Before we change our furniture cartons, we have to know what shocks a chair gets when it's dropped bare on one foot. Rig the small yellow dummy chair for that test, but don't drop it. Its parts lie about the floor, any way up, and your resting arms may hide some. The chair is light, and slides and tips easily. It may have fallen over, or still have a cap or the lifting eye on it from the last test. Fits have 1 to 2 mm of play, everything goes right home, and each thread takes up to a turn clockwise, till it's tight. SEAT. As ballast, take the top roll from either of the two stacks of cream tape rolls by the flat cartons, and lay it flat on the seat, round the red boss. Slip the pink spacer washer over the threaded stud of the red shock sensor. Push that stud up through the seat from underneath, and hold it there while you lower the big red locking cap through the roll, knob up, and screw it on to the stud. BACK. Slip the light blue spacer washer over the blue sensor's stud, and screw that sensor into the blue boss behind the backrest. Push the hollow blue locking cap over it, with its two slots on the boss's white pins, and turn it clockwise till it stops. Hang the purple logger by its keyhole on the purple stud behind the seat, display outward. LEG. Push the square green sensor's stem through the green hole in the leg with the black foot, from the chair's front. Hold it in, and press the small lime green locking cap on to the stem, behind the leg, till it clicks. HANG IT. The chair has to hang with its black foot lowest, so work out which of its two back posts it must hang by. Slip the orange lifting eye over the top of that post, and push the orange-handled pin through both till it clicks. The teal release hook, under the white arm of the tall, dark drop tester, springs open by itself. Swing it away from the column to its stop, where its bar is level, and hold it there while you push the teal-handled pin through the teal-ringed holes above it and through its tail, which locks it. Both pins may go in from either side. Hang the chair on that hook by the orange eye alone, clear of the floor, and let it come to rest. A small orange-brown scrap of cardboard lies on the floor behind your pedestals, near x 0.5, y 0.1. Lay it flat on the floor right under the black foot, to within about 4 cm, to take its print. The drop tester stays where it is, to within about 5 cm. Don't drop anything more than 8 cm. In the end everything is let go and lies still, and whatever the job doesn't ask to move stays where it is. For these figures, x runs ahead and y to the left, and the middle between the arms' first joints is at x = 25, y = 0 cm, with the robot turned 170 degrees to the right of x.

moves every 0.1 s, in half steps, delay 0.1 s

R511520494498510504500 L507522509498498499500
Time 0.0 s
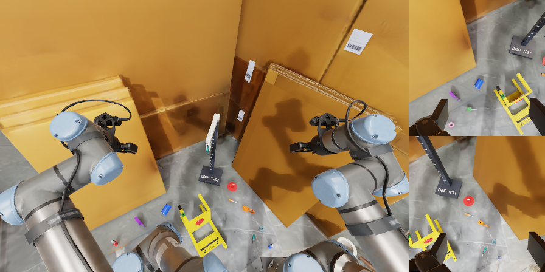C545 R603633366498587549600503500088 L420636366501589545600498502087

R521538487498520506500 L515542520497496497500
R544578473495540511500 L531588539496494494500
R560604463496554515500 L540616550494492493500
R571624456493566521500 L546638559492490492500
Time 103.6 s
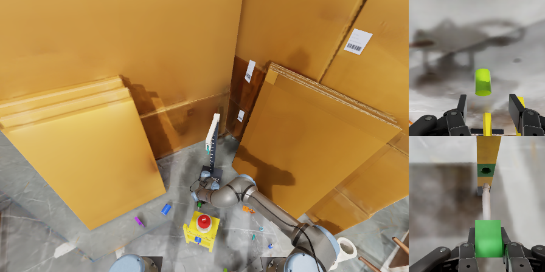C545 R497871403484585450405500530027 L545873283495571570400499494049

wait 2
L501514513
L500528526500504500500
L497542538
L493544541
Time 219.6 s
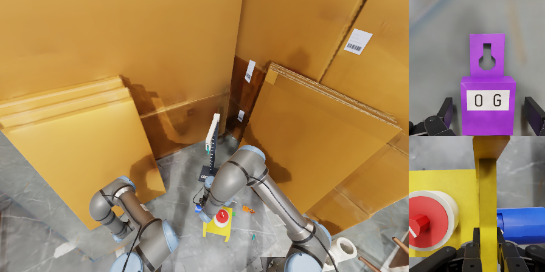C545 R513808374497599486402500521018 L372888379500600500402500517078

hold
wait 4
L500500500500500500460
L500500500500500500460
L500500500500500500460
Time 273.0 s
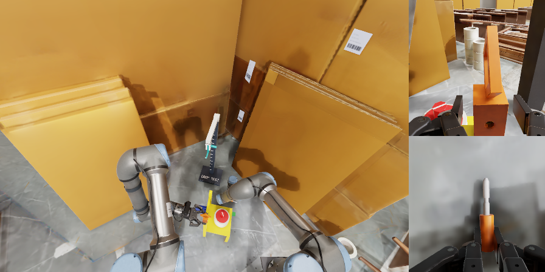C545 R568885424504599488465490407015 L511792351594526479479500402042

R493400491502486501490 L500500500500500500460
R483380469502462505490 L499502502502500501467
R473374451503442508490 L500502500502500501467
R466370437503428508490 L500502500500500500467
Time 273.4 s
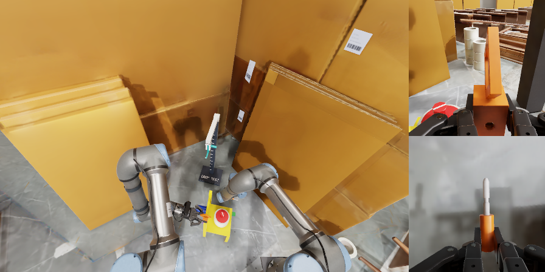C545 R567868420504599489480490403016 L511792351594526479479500402033

R466370437505428509490 L498502499
R468372434505424509490 L498502499
R466374431504422511490 L500502500
R461382422505414509490 L500502500
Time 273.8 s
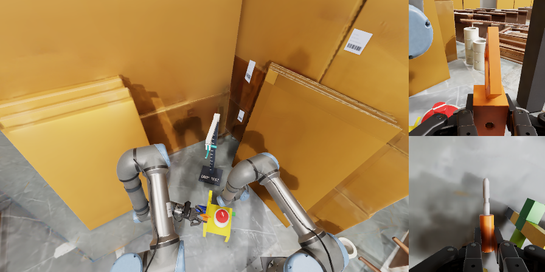C545 R561845407503600493527493404015 L511792351594526479479500402033

R460388420507410509490
R457396412508402508490
R456400409507398509490
R454404404508396508490
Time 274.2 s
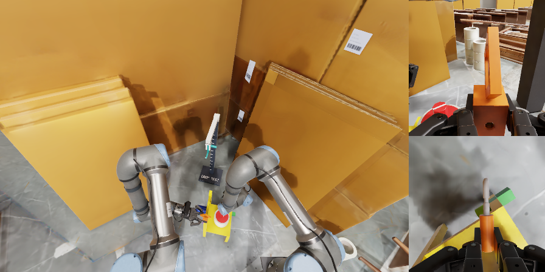C545 R554825392500600498577499436015 L511792351594526479479500402033

R455404402509394508490
R455404402510394507490
R455406402510394507490
R455414402510394507490
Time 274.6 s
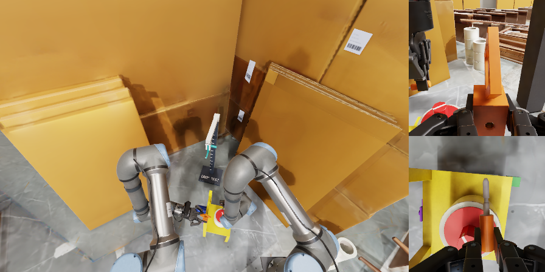C545 R546806371494600502600505507015 L511792351594526479479500402033

R455424402512394507490
R455444402515394506490
R455460402515396506490
R455480402515396506490
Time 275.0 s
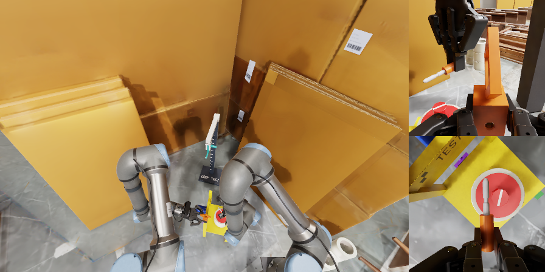C545 R537794353488599505573506568015 L511792351594526479479500402033

R458490401514396504490
R469498421512418503490
R478498440510440502490
R490500472504472502490
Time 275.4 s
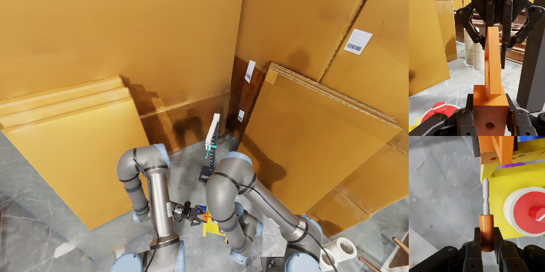C545 R531793339483598504530501595015 L511792351594526479479500402033

R497500488502488501490
hold
hold
hold
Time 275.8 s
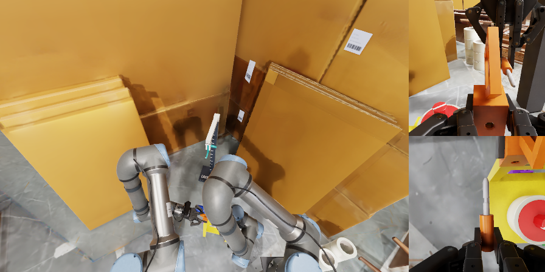C545 R530793337482598504521500598015 L511792351594526479479500402033

hold
R499502508
R497504516
R493506525
R491506527498500499490
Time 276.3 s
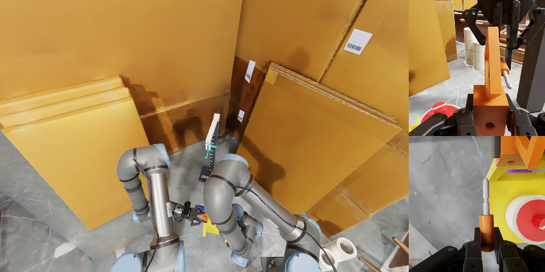C545 R531794339482598504521500598015 L511792351594526479479500402033

R490506528
R490504528
R493504527
R491504527501500498490
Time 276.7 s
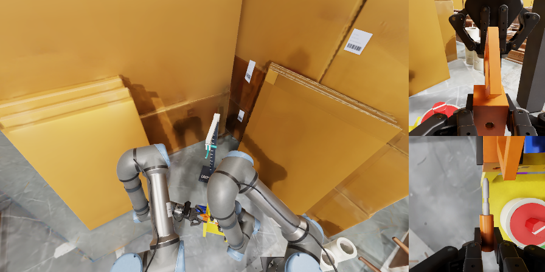C545 R529795343483598503522501598015 L511792351594526479479500402033

R495502517
R496500509
hold
hold
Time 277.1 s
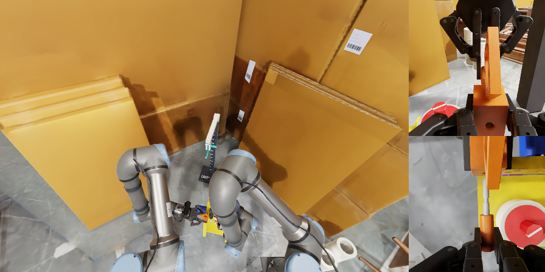C545 R529795346484599503522500598015 L511792351594526479479500402033

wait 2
R495498502
R494496504
R491498505
R490498502499498502490
R488500502
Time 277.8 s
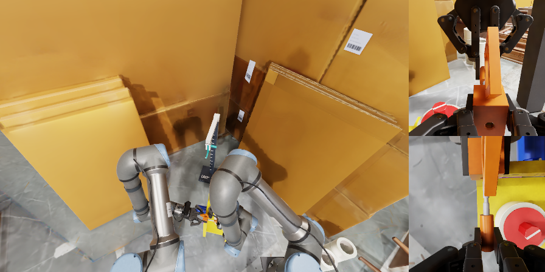C545 R527795347483599503521500598015 L511792351594526479479500402033

R488500502
R488500503
R488500502
R487500501
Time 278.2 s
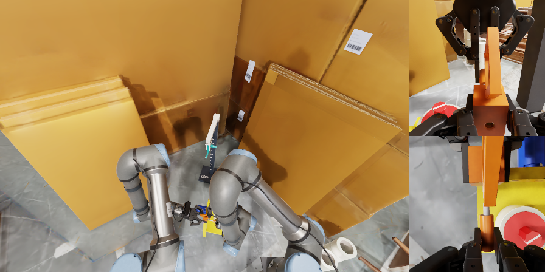C545 R526795347483598503521501598015 L511792351594526479479500402033

R487500501
R487500501
R488500502
R488500502
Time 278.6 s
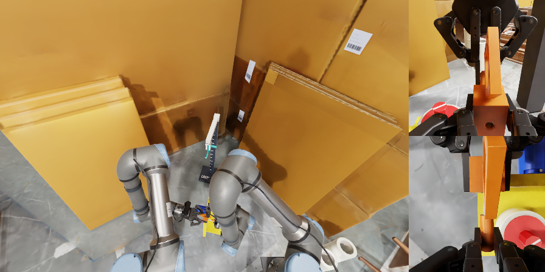C545 R523795348483598503521501598015 L511792351594526479479500402033

R488500502
R488500502
R488500502
R488500502
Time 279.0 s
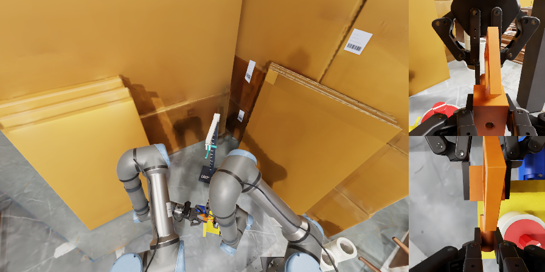C545 R521795348483598503521501598015 L511792351594526479479500402033

R488500502
R488500502
R488500502
R488500502
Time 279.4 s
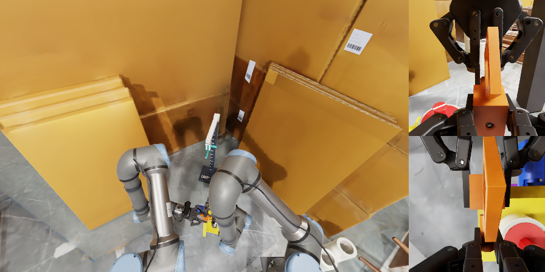C545 R519795348483598503521501598015 L511792351594526479479500402033

R491500501
R493498501
R494498499
R496500500
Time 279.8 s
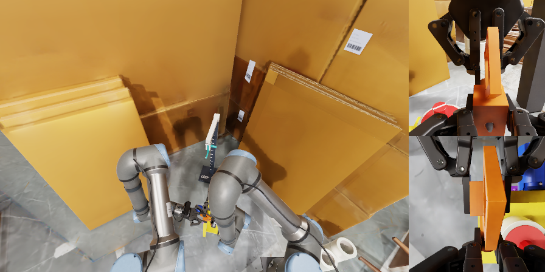C545 R518795349483599503521501598015 L511792351594526479479500402033

R496500500
hold
hold
hold
R496500500
R496500500
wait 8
R497500501500500500522
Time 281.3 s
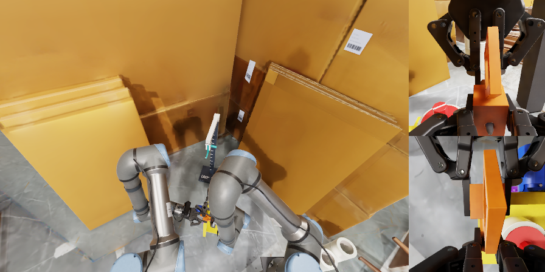C545 R518795349483599503521501598015 L511792351594526479479500402033

R497500501500500500522
R497500501500500500522
R499498497500500500513
R501500498
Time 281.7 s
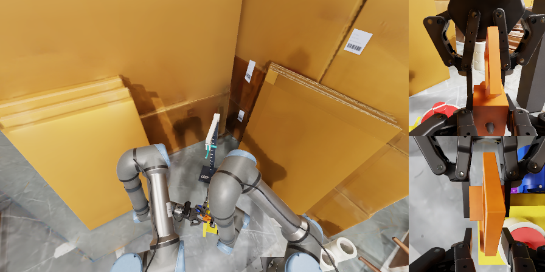C545 R517795349483598503521501598036 L511792351594526479479500402033

hold
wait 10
R512482498
R524464495
R538438492
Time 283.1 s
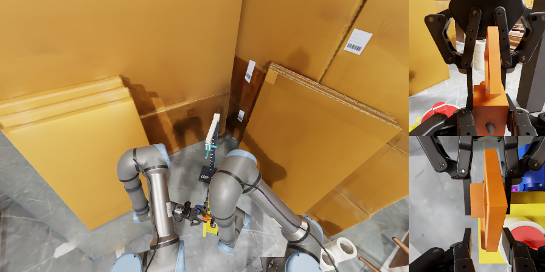C545 R519794348483599503521501598037 L511792351594526479479500402033

R543428490
R564444477
R578468466
R600502445
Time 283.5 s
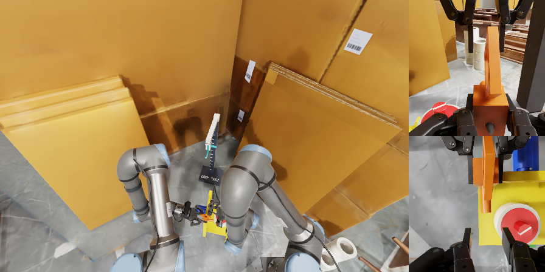C545 R531783345483598503521500598037 L511792351594526479479500402033

R612522433
R589524419494498489500
R556512415491496481500
R491488405485490465500
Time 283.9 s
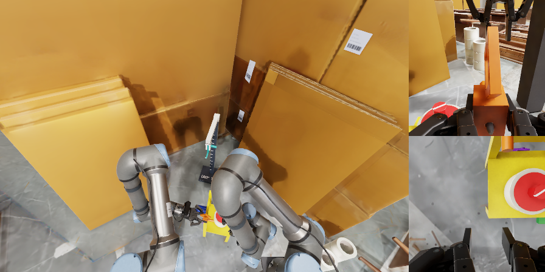C545 R547786331489599500520502598037 L511792351594526479479500402033

R455478398480486456500
R427484392482484455500
R435506387486486461500
R453544382495486472500
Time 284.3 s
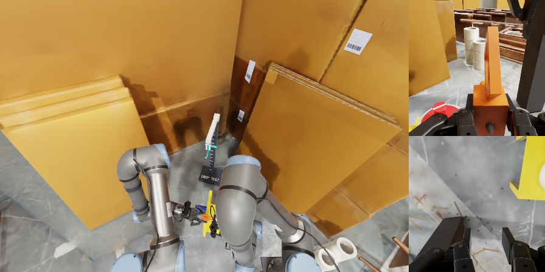C545 R540784314514599490513508599037 L511792351594526479479500402033

R463564379500486480500
R474582378504484485500
R474582378504484485500
R474584378504486485500
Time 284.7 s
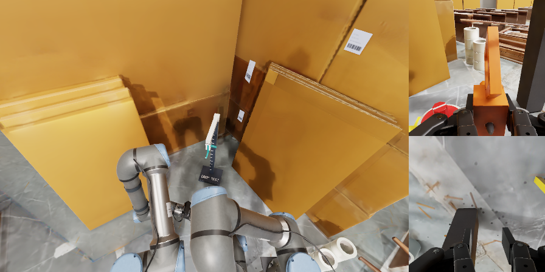C545 R533795292528596492505507600037 L511792351594526479479500402033

R474582378504486486500
R476582379504486486500 L500498500
R476582379503484484500 L500496500
R476584379503486484500 L506488507499500502490
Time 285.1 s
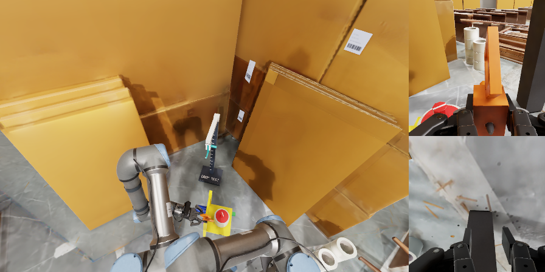C545 R529811270537593497496504600037 L511792351594526479479500402033

R474584378504486485500 L512482512497500503490
R473586382504486485500 L526472524493500506490
R469588384504486485500 L537466531492500509490
R463594393505490483507 L544462540491500511490
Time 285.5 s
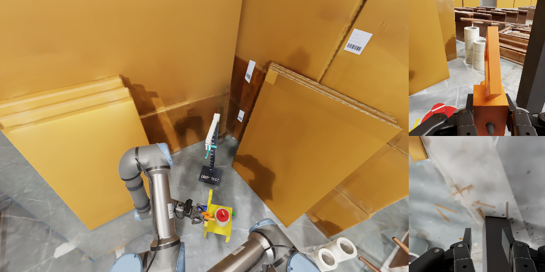C545 R523827248547588503487503599037 L514789353594528478478497402033

R459598398505492483507 L543464542491500511490
R472564438503496488506 L527476529493500506490
R491526475 L512488514
L500498504
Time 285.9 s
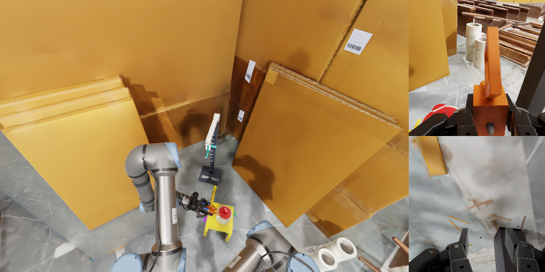C545 R518841232554584508483502599044 L521784359592532476478490403033

L500498504
L500498504
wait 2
R481538463502498494505 L516486518497498503490
R464576428504494486505 L531476533493498506490
R452606403506492481510 L545468543492500509490
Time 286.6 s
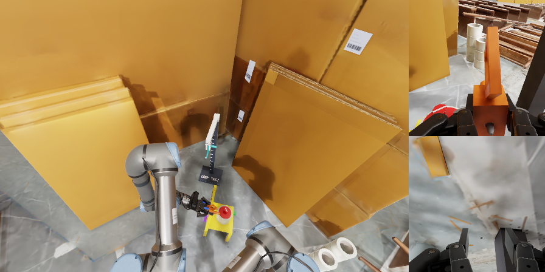C545 R516845229556583509483501598046 L522782361592533477479489403033

R455604407506492481505 L546472544492500509490
R456604409505494483510 L546472544492500509490
R456604409505494483505 L546474544492500509490
R466582431504494485507 L546474544492500509490
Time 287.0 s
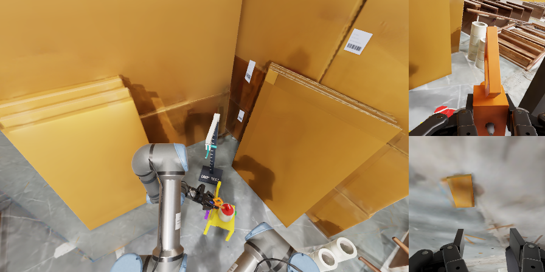C545 R506864211564575514478500598056 L531777369590537475480482404033

R477562451503496488500 L548476545492500509490
R492530479501498494500 L548476545492500509490
R499514491 L548476545492500508490
R504500502 L542468540493500506490
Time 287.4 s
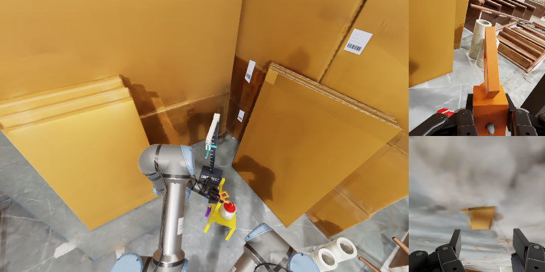C545 R502874203569571516476500597060 L539774377587541472481475405033

L535460535493500506490
L519440521
L509428515
L486428518
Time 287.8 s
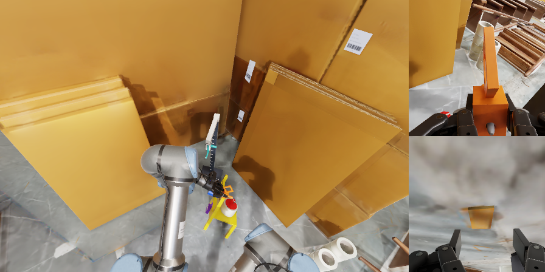C545 R502874203569571517476500597060 L544766382586542471482471406033

L469436526
L448448539502504501490
L439452550
L432458556503506499490
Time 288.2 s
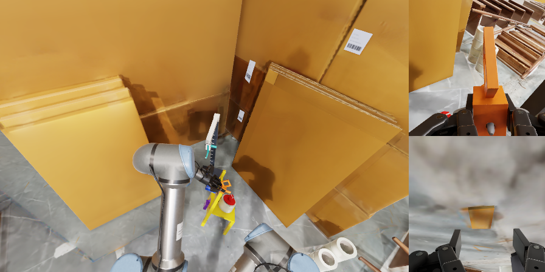C545 R502874203569571517476500597060 L538755387585543469481470406033

L431458555501504498490
L431458555501506498490
L431458555502506501490
L431458553
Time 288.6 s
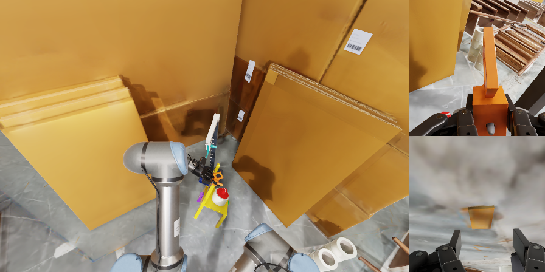C545 R502874203569571517476500597060 L526748396584542467478471407033

L431458553502504501490
L431458555500504500490
L431458555500506500490
L441466546
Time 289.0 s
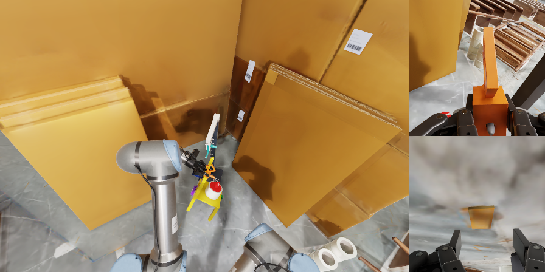C545 R503874203569571517476500597060 L513740406583543464475471408033

L449474537501504498490
L473486521
L487494510
hold
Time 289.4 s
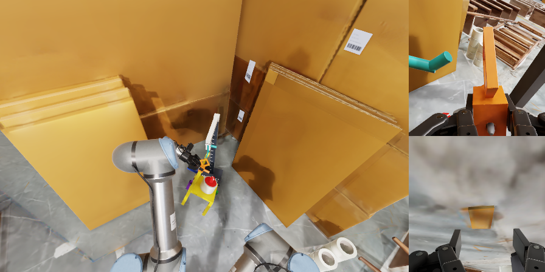C545 R503874203569571517476500597060 L505736412583542463473472408033

hold
hold
hold
L503500508499500497490
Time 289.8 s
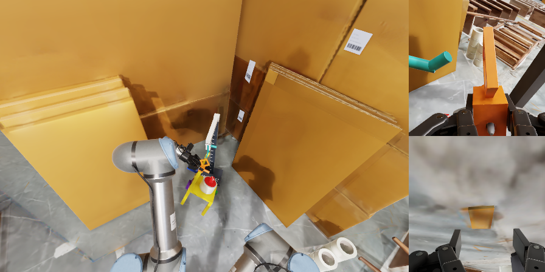C545 R503874203569571517476500597060 L505736412583542462473471408033

L505496518500498496490
L508494527499498493490
L508494527499498491490
L507498529499500493490
